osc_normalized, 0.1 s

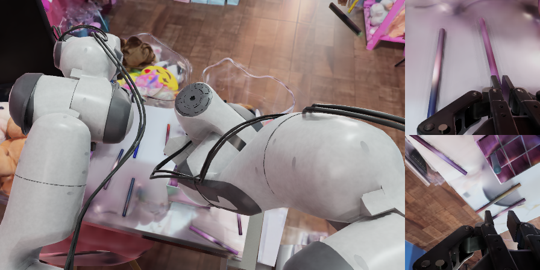R 451 14 193, 35 -12 -93, 55 83 10, 24. L 493 436 40, -72 1 -69, 0 100 1, 10. Camera -89 -66 969, 60 15 -79, 24 -97 0

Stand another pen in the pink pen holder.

[0.032, -0.021, -0.001, 0.035, 0.044, -0.044, 0.46, -0.004, -0.031, 0.076, 0.002, -0.061, 0.032, 0.99]
